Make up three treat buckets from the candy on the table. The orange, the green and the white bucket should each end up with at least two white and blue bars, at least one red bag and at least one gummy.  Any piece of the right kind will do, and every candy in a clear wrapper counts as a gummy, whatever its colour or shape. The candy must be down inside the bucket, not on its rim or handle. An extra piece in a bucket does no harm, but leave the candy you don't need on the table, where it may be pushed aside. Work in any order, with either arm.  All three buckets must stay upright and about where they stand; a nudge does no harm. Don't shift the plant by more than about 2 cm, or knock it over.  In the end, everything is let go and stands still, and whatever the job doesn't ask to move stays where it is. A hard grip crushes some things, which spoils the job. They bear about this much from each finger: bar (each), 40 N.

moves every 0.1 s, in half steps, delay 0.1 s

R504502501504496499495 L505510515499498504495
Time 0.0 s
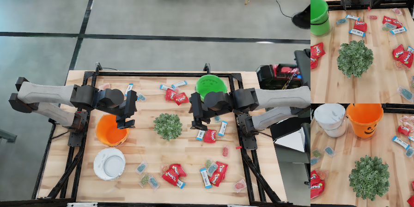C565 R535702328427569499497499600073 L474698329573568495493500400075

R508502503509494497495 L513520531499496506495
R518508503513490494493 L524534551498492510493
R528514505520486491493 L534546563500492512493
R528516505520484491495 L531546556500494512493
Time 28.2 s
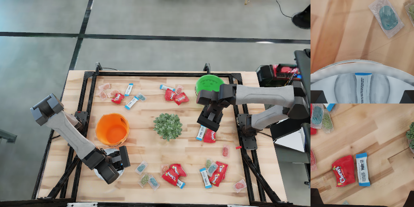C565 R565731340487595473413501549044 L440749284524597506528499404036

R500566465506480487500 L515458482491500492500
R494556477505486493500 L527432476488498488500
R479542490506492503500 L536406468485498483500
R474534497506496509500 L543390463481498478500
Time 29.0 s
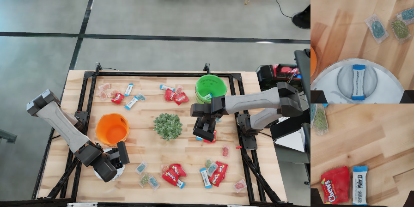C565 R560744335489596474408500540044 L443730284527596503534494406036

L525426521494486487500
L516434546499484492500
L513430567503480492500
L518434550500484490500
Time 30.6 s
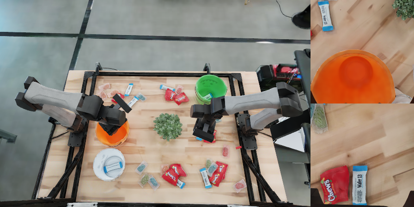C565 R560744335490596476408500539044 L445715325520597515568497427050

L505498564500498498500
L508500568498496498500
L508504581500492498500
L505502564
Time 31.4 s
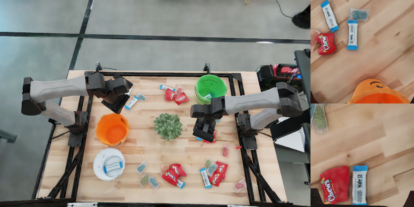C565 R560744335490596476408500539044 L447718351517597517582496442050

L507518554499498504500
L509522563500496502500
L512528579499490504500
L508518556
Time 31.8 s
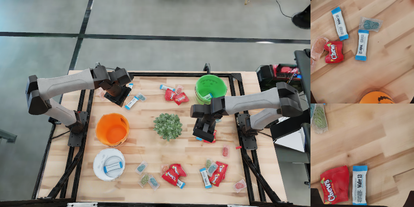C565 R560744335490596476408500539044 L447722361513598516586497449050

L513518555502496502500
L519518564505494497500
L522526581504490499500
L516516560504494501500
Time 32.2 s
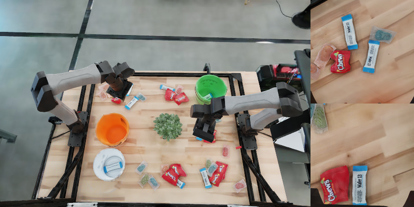C565 R560744335490596476408500539044 L447728370510598516590498456050

L520516562506496499500
L526516572509494497500
L525526588509488497500
L519518564506492499500
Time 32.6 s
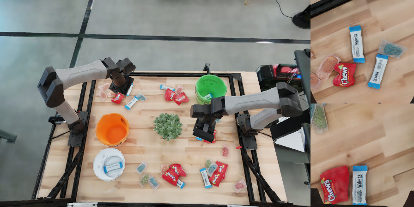C565 R560744335490596476408500539044 L449734379508598516593499463050

L518518558508494499500
L523516557510496500500
L522520561510496500500
L517518556510496502500
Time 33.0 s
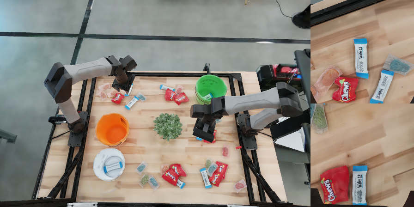C565 R560744335490596476408500539044 L450740385506599516595499467050

L515506543510498500500
L519500542511500496500
L521498540513500494500
L522502538513500496500
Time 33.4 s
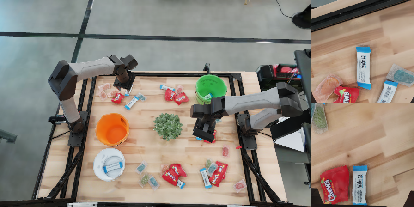C565 R560744335490596476408500539044 L451743389507598518595499470050

L518504534511502498500
L517506531511502498500
L517506531511500498500
L513506531508500499500
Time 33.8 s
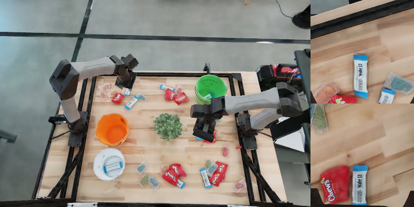C565 R560744335490596476408500539044 L453744391509597520595497470050

L508506526508500501500
L508502524508502501500
L509496520508502501500
L507496517506502501500
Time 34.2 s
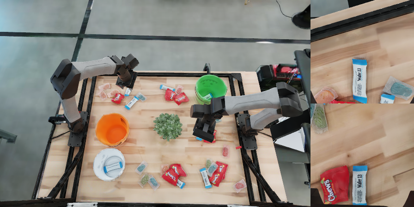C565 R560744335490596476408500539044 L453745392509597521595497470050

L507496517506502501500
L507496517506502501500
L507496517506502501500
L507492516506502499500
L506494511
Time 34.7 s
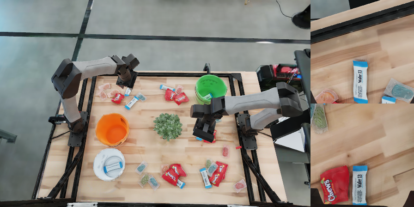C565 R560744335490596476408500539044 L453745393508597522595499470050

L503496505
hold
hold
hold
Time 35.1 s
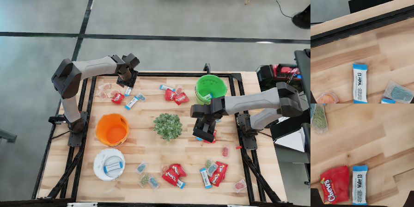C565 R560744335490596476408500539044 L454745394509597523595499470050

R510514504500500498500 L496508510498500502500
R519528509501500494500 L488518520
R517550505501500494500 L490542523
R508564501 L491562515
R504560499 L492566499493502505500
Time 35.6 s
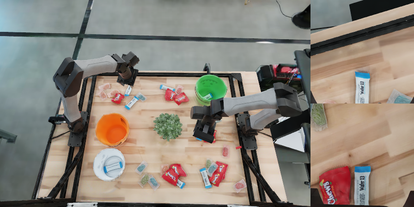C565 R561750335490596476408501539044 L454748399510596525595498470050

R508550499 L484568485491502506500
R504532501 L479560480490502508500
R502520500 L479550478491502506500
R502514500 L479540480491500506500
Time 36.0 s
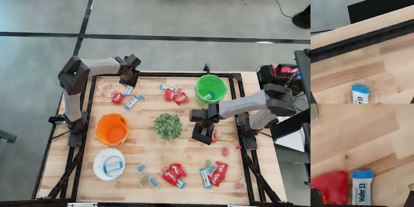C565 R562758335491597476408502539044 L455755401510596526595498469050

R502516498 L479538480491500505500
R502516498500498498495 L479534478491500505495
R504516499501498496495 L480530476491500506495
R507514497501496496493 L480524476491500506493
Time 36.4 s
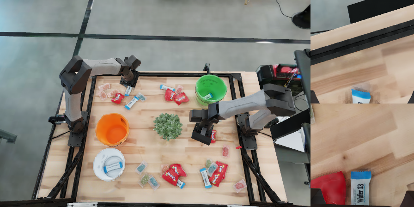C565 R561758335490597476408500540037 L455757402510596526595498469043

R509514497499496496493 L482522476491500505493
R509514497499498496495 L482520476491500505493
R513514494497496493493 L482520476491500505493
R513514494497496493495 L482520476491500505493
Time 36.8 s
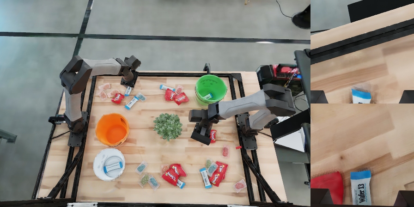C565 R560758335489597477408499540030 L455758402510596526595498469029

R513514496497496493493 L484520477491500505493
R513514496497498493493 L481520478491500506493
R513514496499498494495 L481520478493500507495
R513514494497498493495 L483520479491500505493
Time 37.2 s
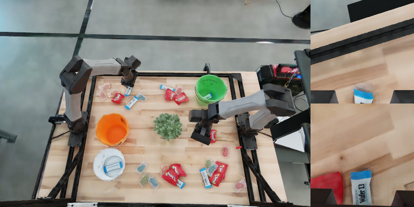C565 R560758335489597477408499540026 L455758402510596526595499469023

R513514496497498493506 L483520479491500505495
R513514496497498493500 L483520479491500505495
R505500497498498502500 L487504483496500501506
R496484497499498508500 L492490488500500498500
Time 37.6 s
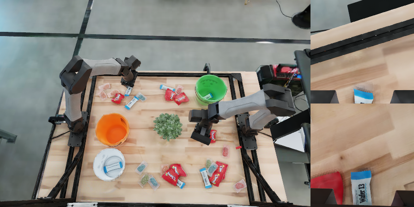C565 R560758335489597477408499540026 L455758402510596526595498469022

R484458497500496520500 L497464493505500493500
R470434497500498533500 L504438501510500488500
R471412503501498531500 L513410508515500482500
R483408505501498518500 L520388514520500479500
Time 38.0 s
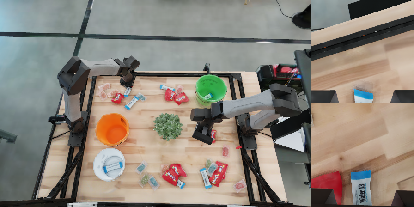C565 R559752335480595477409490540026 L454754401512595527595497469022

R487434506500498510500 L516410511515500482500
R468450507501498516500 L515438509510500488500
R472464507502498514500 L513462506506500491500
R477468506502498513500 L511466506505500493500
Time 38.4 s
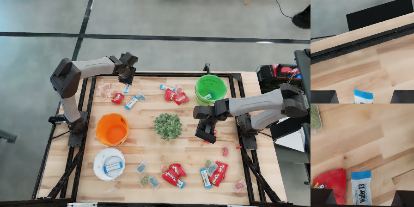C565 R560748335481595476408491539026 L455747401516594531595495469022

R477468506502498513500 L513466508505500493500
R477468506502498513500 L513466508505500493500
R481472507502498513500 L514466511506500491500
R489484504501500506500 L516468511508500491500
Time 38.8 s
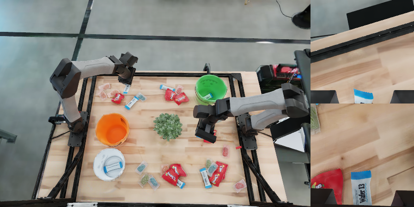C565 R557745335477594477409487539026 L455746401516594531595494469022

R497494504 L511478508505500495500
L505490505
hold
L498504498
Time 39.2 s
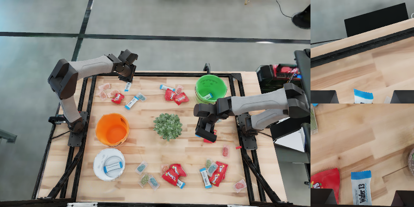C565 R557744336476594477409486539026 L456742403519592534594492468022

L498504498
L498504498
L498504498
L500504498
L500504498
L498504500
hold
hold
L500504498
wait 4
R487478504501502506500 L506480501503502496500
R474454508502504514500 L513458504507502493500
R472420523501514518500 L510428479510510492500
R481394539500522520500 L505402458512518488500
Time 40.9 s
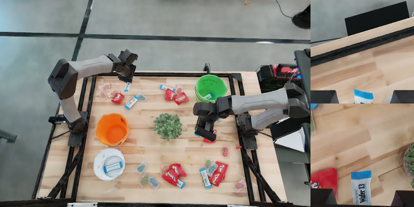C565 R555739337473594477410484540026 L456741402518593533594493468022

R499382563499532520500 L501388425514526488500
R513384575499536518500 L497396404512532490500
R525414577496534510500 L487430400509530495500
R528440570495528505500 L480460407504526499500
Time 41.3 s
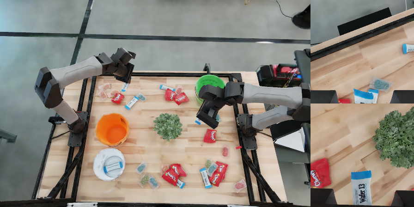C565 R557721349463591483421478558026 L457721389530588537588488455022

R531458566493522503500 L476478415502522502500
R521474544495512503500 L480490438502516502500
R520486546495512503500 L483490436504516503500
R529500552492514499500 L478490427504518503500
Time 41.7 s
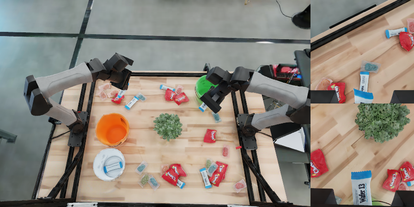C565 R562715359460591486430480569026 L455716378535587535583488446022

R539506566489518496500 L474486414504518503500
R524506547490510498500 L478490441506512501500
R519512544490508498500 L477496443506510501500
R520518546490508500500 L473506436505510505500
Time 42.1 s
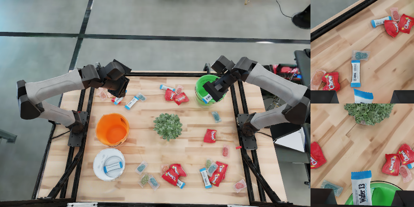C565 R568716368461591485438487578026 L454712366540586533576488436022

R526526559488514498500 L467506419505512505500
R521522544490508498500 L476504441506506503500
R515528531488508498500 L473510445506504501500
R514536523487510496500 L470520440508506503500
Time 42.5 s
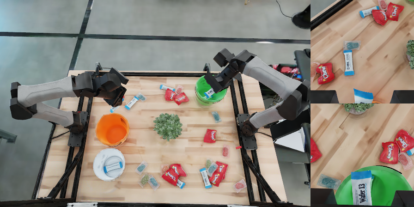C565 R573719377461590483446493584026 L451711354543585530570490429022

R518544525485516493500 L464526425507508505500
R513538519487512494500 L473520446508504503500
R509548508487512494500 L471530454508502503500
R505562497487512492500 L468544454511504506500
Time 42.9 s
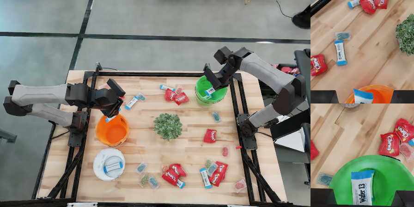C565 R575724381462590480452499588026 L448712342545585528564492423022

R508578487484516487500 L461556444511508508500
R516570476480514486500 L470544464509502506500
R514566480486512489500 L469554480511500506500
R506566491493508493500 L468566488513502508500
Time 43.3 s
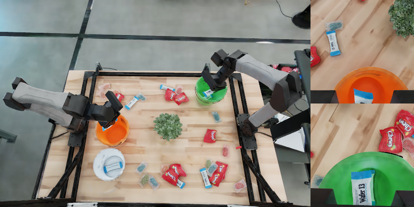C565 R574732382463590479457503590026 L443719333544585528558497419022

R506572491493506493500 L466578486514508511500
R508572487493504493500 L477584492513508508500
R508566489495504495500 L486590500511508506500
R508554489497502495500 L485584505511506508500
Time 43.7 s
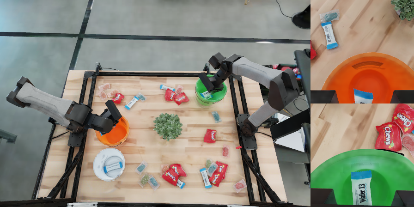C565 R573739383462590481458502591026 L441730329542586529554502416022

R503548494498502498500 L489586506509504508500
R498544502502502500500 L502584502506504501500
R503536496498502498514 L504578503504504499500
R511530484495502495514 L499570504504502499500
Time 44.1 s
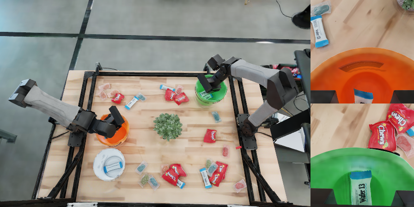C565 R570744387458590485459496591030 L443743328545585529553501415022

R514524480493502493509 L506550501503502494500
R513522482493502493500 L513536498501502492500
R505502493498502498500 L504522501503502496514
R498484502502502500500 L493518505504502501514
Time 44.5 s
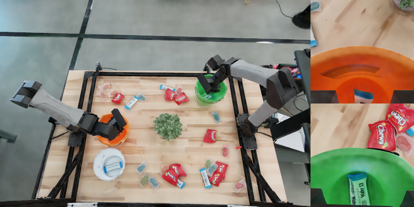C565 R571744386459590485459496591039 L447748327550582527552496415027

R495456507504502501500 L486516508506502503509
R487428514509502506500 L486514508506502503500
R487434516511502506500 L488514508506502503500
R490416496509504506500 L502492502503502496500
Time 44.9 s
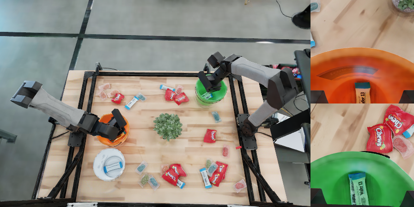C565 R570738387458590485459496591039 L447748327550582527552496415035

R495398473506508503500 L513468498501502492500
R500402453504510501500 L517450497500502490500
R504418442502510498500 L525434494500502486500
R516442432495512493500 L527428495498502486500
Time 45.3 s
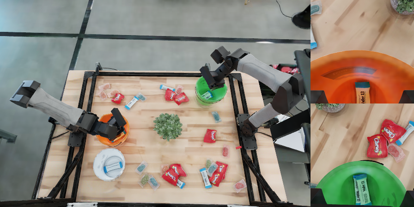C565 R570722381457589486461496592039 L448743327552581526552494415035

R517464448495512491500 L519444497500502490500
R518476444499512492517 L517440507503506494500
R524482435499510492517 L518434515506510499500
R533486418498510489509 L523420518506512499500
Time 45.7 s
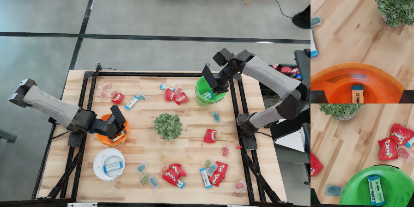C565 R571717373459590485464500593053 L450735326553581526551494414035

R535500429494512487500 L522432516504512499500
R537512429495512485500 L518444524505514505500
R540520424495514483500 L514450535508518512500
R544522410495514483500 L519446542509522516500
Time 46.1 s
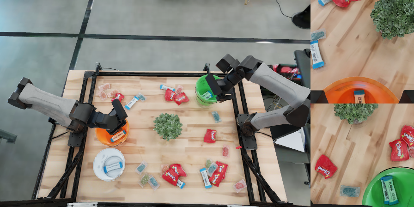C565 R575715360462591484466503594058 L453723331552581526548497412035

R539518430498514487500 L517458531508522512500
R538520432498514486500 L518472536506524513515
R539526428498516486500 L516482547505524519515
R541530416499516484500 L520484558504526521505
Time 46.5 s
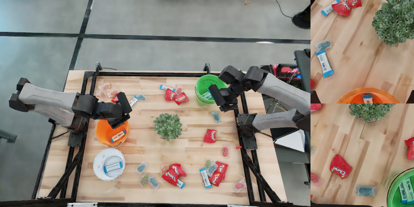C565 R579715347465592484468504595058 L456717338548584525541503409052

R538526436500518486500 L519486544503526517500
R535526439502520486500 L525494543502528513500
R536530435502520486500 L530502548500528512500
R538532423502522486500 L536508561500528512500
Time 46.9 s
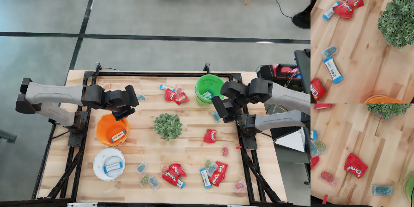C565 R582716336468594484469505595058 L459716345543588521534506406050

R532528445504522489500 L532506548499524508500
R530530446504526489500 L538506547499526506500
R528534442506526489500 L548506551500526502500
R531536430506526487500 L556510563500528502500
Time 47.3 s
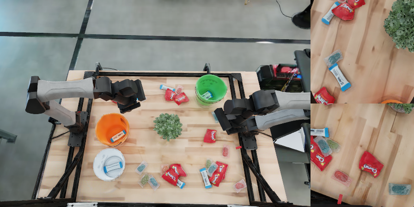C565 R587719322473595485471507595058 L465718355539591516524507403050

R525532448508526489500 L546510551500524500500
R523532451508528491500 L548512551500524500500
R524538445510528490500 L551514556500526498500
R528542436510526488500 L559518569500526498500
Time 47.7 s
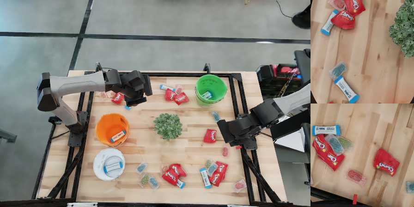C565 R591721311476596488475506597058 L472720364539591511515506401050

R520538455510526490500 L545516555500522500500
R518536456510526492500 L546516553500522498500
R517538450509522494500 L553516556501524496500
R521540439509520494500 L557520569500524498500
